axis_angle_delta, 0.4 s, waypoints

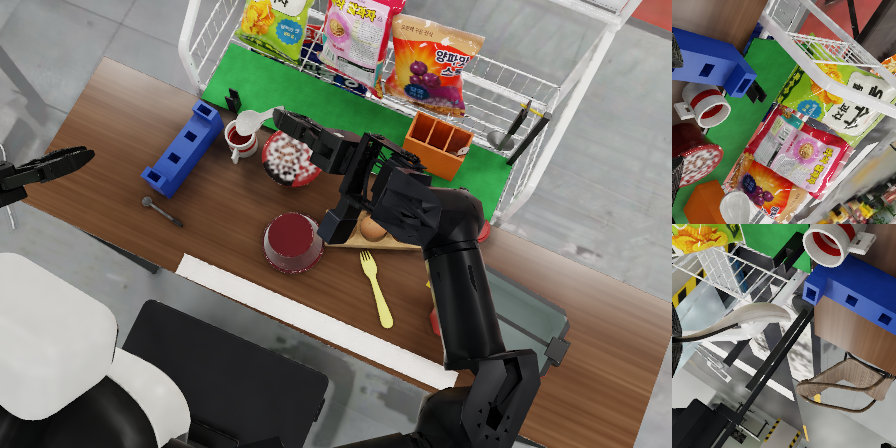R 523 -39 292, 29 87 -40, -44 49 75, 4. L 357 250 228, 78 -49 -40, -7 -70 71, 57. Camera 175 -279 1249, 22 9 -97, 39 -92 0

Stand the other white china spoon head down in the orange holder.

right position: 2.7 -5.7 0.3; rotation: -0.80 0.00 -0.59 12.0; gripper: 0.0
left position: -0.1 -0.2 0.2; rotation: 0.76 -0.50 -0.41 32.2; gripper: 5.8
